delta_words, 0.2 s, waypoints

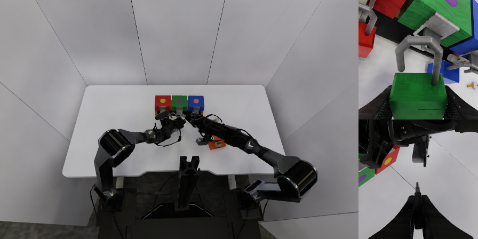R 57 744 441, -74 35 58, -60 -72 -33, 7. L 9 910 508, 34 67 66, 83 -55 13, 48. Camera 1003, 2 86 50, 100 -2 0

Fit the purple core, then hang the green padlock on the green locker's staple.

R right 0 close 7 L right 14 down 14 away 3 tipaway 19 tipleft 18 close 43
